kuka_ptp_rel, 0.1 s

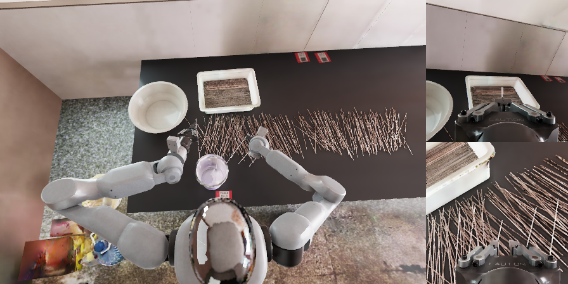R joints -19 44 -33 95 115 -8 61, 557 -236 152, 50 -7 -86, -44 -88 -18, 19. L joints -32 -29 73 -135 -109 -5 -54, 513 83 468, 85 -31 -43, -24 -95 21, 1. Camera 52 12 1389, 37 -1 -93, -4 -100 -1

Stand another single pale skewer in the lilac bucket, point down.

R: PTP_REL {A1 0.66, A2 1.15, A3 0.12, A4 -3.03, A5 1.00, A6 -1.17, A7 0.19}
R: GRIP(19.6)
L: PTP_REL {A1 2.44, A2 -1.70, A3 1.90, A4 -1.11, A5 6.21, A6 -4.04, A7 -2.64}
L: GRIP(0.0)
